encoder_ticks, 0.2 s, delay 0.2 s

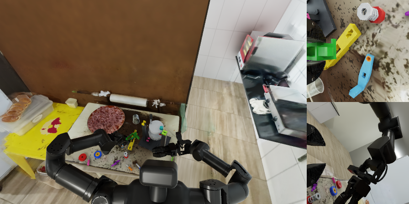R joints -38 -56 57 -114 -73 16 50, 309 21 232, -21 98 -1, 88 18 -45, 32. L joints 50 115 34 -121 -90 -31 -11, 461 245 115, 47 -27 -84, 68 72 15, 33. Camera -121 26 1207, 68 1 -73, 4 -100 2
1619,1412,2697,754,1216,2234,2619,32,2621,3356,2434,669,1022,1697,1929,33

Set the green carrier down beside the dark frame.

1619,1412,2697,754,1216,2234,2619,32,2694,3489,2418,577,988,1786,1985,0
